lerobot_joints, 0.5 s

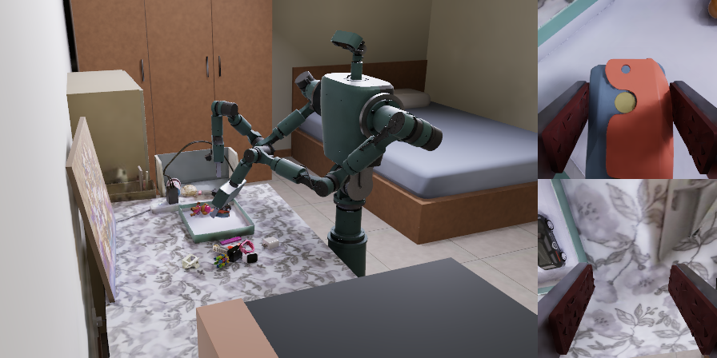R joints 141 -82 61 89 35 -129 -130, 420 -378 135, 0 -1 -100, -22 -98 1, 43. L joints -115 -128 139 -57 11 71 -17, 504 -101 76, 38 -35 -86, -67 -74 1, 41. Camera 949 1675 872, -32 -88 -34, -94 35 0
{"right_j1.pos": 141.1, "right_j2.pos": -81.7, "right_j3.pos": 60.9, "right_j4.pos": 89.0, "right_j5.pos": 35.4, "right_j6.pos": -128.8, "right_j7.pos": -130.1, "right_grip.pos": 50, "left_j1.pos": -115.1, "left_j2.pos": -128.1, "left_j3.pos": 138.7, "left_j4.pos": -57.0, "left_j5.pos": 10.9, "left_j6.pos": 71.3, "left_j7.pos": -16.8, "left_grip.pos": 48}

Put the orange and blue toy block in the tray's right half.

{"right_j1.pos": 141.1, "right_j2.pos": -81.7, "right_j3.pos": 60.9, "right_j4.pos": 89.0, "right_j5.pos": 35.4, "right_j6.pos": -128.8, "right_j7.pos": -130.1, "right_grip.pos": 50, "left_j1.pos": -114.7, "left_j2.pos": -134.8, "left_j3.pos": 146.8, "left_j4.pos": -45.7, "left_j5.pos": 3.4, "left_j6.pos": 61.8, "left_j7.pos": -6.1, "left_grip.pos": 30}
